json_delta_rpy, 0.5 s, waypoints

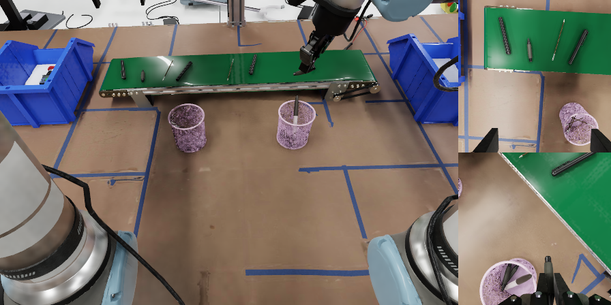R 480 -154 180, 14 22 -97, 76 -65 -4, 10. L 520 250 316, 0 0 -100, 6 -100 0, 89. Camera -123 23 614, 63 1 -78, -1 -100 -3

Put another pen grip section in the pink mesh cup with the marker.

{"right": {"position": {"x": -83.3, "y": 19.4, "z": -28.0}, "rotation": {"roll": -8.7, "pitch": 4.9, "yaw": -4.5}, "grip": 0.00}}
